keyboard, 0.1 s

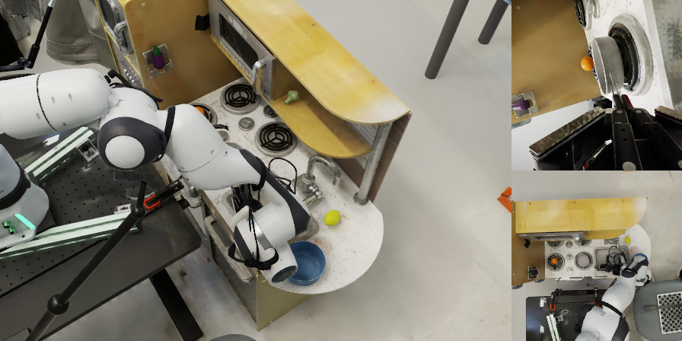R -62 1232 748, -37 26 89, -9 94 -32, 5. Camera 1363, 0 84 54, 100 0 0

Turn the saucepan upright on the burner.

> r1 w1 z33
